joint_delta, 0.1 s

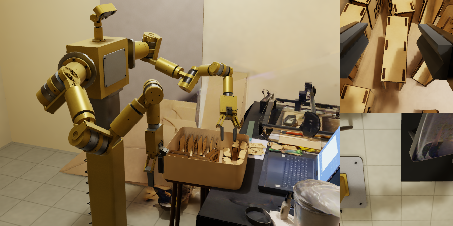R joints -47 40 87 -100 57 135 28, 439 -464 146, 3 1 -100, 1 -100 -1, 91. L joints 17 85 -41 -44 -71 66 30, 618 26 146, 18 -67 -72, -95 -31 4, 47. Camera 936 -1677 903, -32 88 -34, 94 34 0

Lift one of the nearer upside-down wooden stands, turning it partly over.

L499520508540504471546501
